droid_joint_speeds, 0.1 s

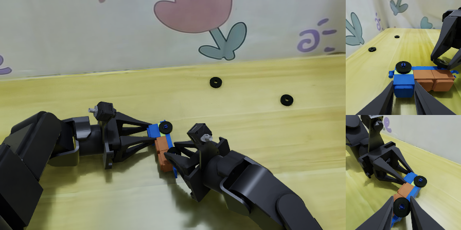R joints -11 2 21 -89 -10 20 31, 468 19 59, 69 62 -37, 66 -75 -2, 25. L joints 54 -16 -70 27 7 -60 52, 529 61 33, 8 -98 -18, -100 -8 0, 29. Camera 109 78 755, 53 -8 -84, -15 -99 0

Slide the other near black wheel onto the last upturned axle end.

[-0.01, -0.02, 0.01, 0.05, 0.02, 0.00, -0.03, 1.00, 0.00, 0.00, 0.00, 0.00, 0.00, 0.00, 0.00, 1.00]
